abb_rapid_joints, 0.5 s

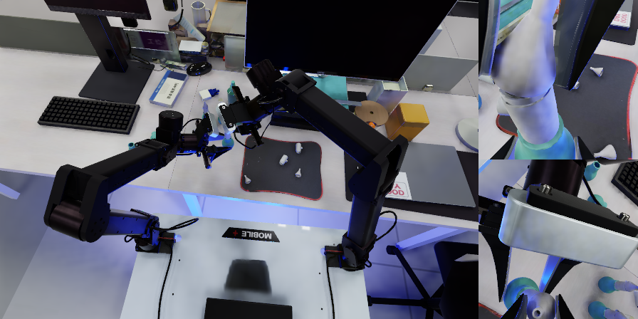R joints 44 109 110 -58 -30 -74, 281 86 225, -5 69 -73, 82 45 37, 20. L joints -14 71 33 9 52 28, 279 93 149, 30 -90 -32, -95 -32 0, 38. Camera -156 32 819, 49 2 -87, 7 -100 1
T_ROB_R: MoveAbsJ [44.1,108.5,109.7,-57.8,-30.4,-73.7], vmax, fine, tool0;
T_ROB_R: g_MoveTo 19.6;
T_ROB_L: MoveAbsJ [-14.4,70.9,33.3,8.5,51.6,27.5], vmax, fine, tool0;
T_ROB_L: g_MoveTo 37.7;

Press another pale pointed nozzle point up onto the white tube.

T_ROB_R: MoveAbsJ [43.8,109.4,109.7,-57.7,-30.8,-58.6], vmax, fine, tool0;
T_ROB_R: g_MoveTo 0.0;
T_ROB_L: MoveAbsJ [-14.4,70.9,33.3,8.5,51.5,27.5], vmax, fine, tool0;
T_ROB_L: g_MoveTo 0.0;
